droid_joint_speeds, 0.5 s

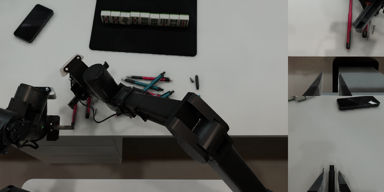R joints 53 140 95 14 -1 -1, 386 215 28, 50 70 -51, 81 -58 -1, 21. L joints -18 61 44 -58 -6 -17, 204 254 105, 26 0 -97, 1 -100 0, 22. Camera 0 1 850, 37 0 -93, 0 -100 0

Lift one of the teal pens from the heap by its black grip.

[0.00, 0.00, 0.01, -0.03, 0.02, 0.00, 0.76, 0.00, 0.00, 0.00, 0.00, 0.00, 0.00, 0.74]
